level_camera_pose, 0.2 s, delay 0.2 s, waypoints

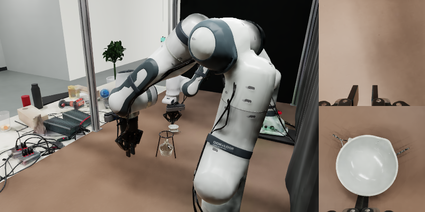R 88 727 1528, 0 100 -2, -98 0 -21, 2. L -123 561 907, 0 100 0, 67 0 74, 21. Camera 757, 0 36 93, 100 0 0
R522682632500600498402500479002 L469640477500600500567500574021

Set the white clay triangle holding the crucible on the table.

R519684632500600500402499479022 L469640477500600500567500574020
